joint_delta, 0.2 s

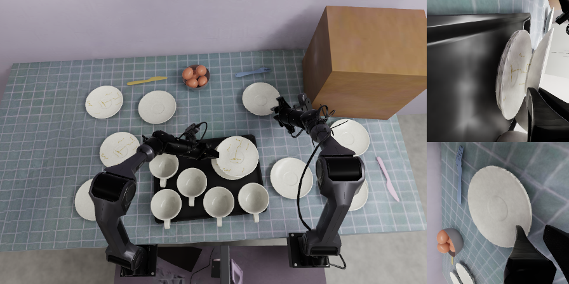R joints -3 114 -70 64 24 6, 489 -246 57, 57 30 -76, -68 -35 -65, 28. L joints -22 114 -68 -70 55 35, 326 -2 69, -7 -85 -53, -6 -53 85, 3. Camera -7 5 1033, 37 0 -93, -5 -100 -2

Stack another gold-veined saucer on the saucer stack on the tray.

R500500500500500500501 L502521510488483522497
